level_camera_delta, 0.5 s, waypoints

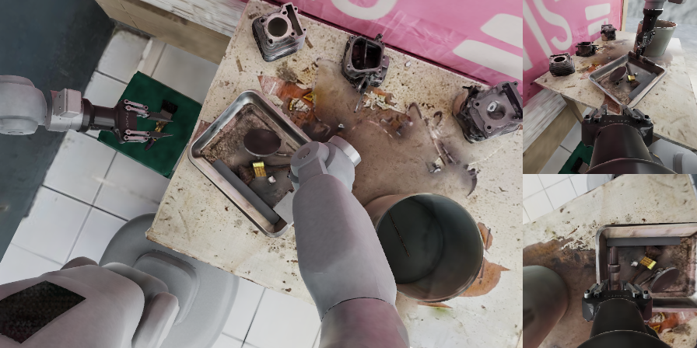R 101 803 49, 2 100 1, -71 0 71, 31. L -218 770 182, 74 67 2, 3 0 -100, 33. Camera 876, 0 100 9, 100 0 0

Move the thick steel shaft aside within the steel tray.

R505546500499497501469 L500500500500500500501
